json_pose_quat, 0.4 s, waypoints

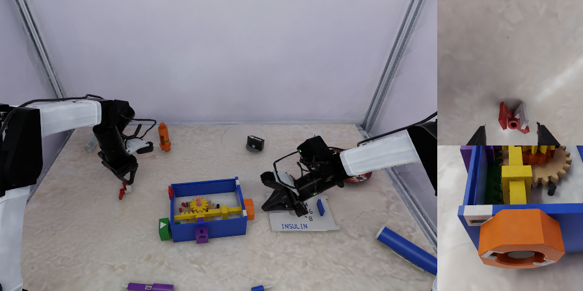R 301 -115 59, -10 82 -57, 99 12 -1, 0. L 420 286 53, 5 -5 -100, -69 -72 0, 42. Camera -169 10 665, 77 0 -64, 0 -100 0
{"right": {"position": [0.301, -0.115, 0.059], "rotation": [0.350, -0.588, -0.662, -0.306], "gripper": 0.000}, "left": {"position": [0.420, 0.286, 0.053], "rotation": [0.015, 0.927, -0.372, 0.033], "gripper": 0.042}}

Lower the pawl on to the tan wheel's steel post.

{"right": {"rotation": [0.350, -0.587, -0.663, -0.306]}, "left": {"position": [0.417, 0.285, 0.032], "rotation": [0.013, 0.928, -0.371, 0.027], "gripper": 0.043}}
